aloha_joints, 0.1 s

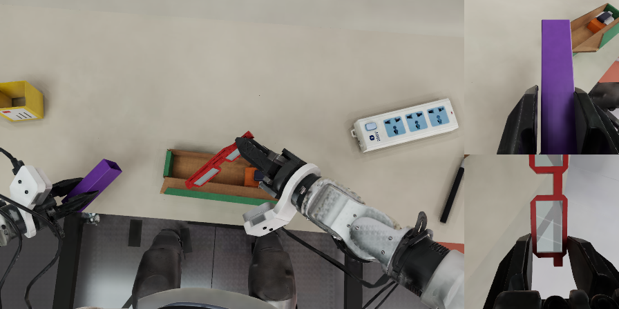R joints -129 -78 126 -39 1 3 -4, 274 -13 205, 51 75 -43, 0 50 87, 27. L joints 42 64 38 -19 -57 25 -57, 190 229 102, 55 -67 -50, -66 -71 22, 22. Camera 132 -12 852, 19 3 -98, 14 -99 0
[0.741, 1.114, 0.663, -0.329, -0.986, 0.429, -0.986, 0.27, -2.247, -1.354, 2.207, -0.688, 0.015, 0.052, -0.072, 0.32]

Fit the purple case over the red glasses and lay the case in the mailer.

[0.748, 1.089, 0.666, -0.441, -1.042, 0.453, -0.947, 0.13, -2.258, -1.326, 2.189, -0.745, 0.039, 0.186, -0.061, 0.18]
